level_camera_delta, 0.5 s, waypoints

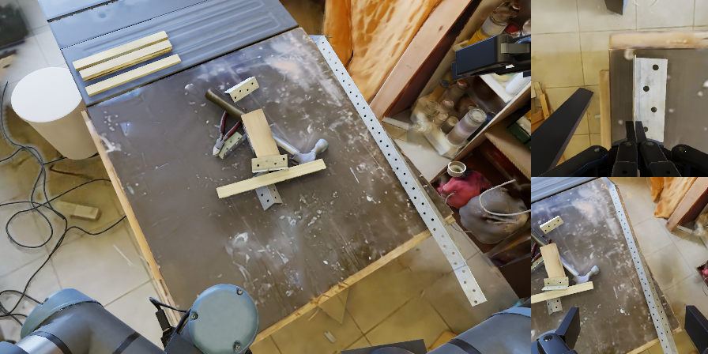R 295 340 319, -6 87 49, 99 1 11, 87. L -18 739 42, 0 100 0, -50 0 87, 2. Camera 779, 5 90 44, 100 -6 0

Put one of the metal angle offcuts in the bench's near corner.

R500500500500500500501 L500508500499500500522
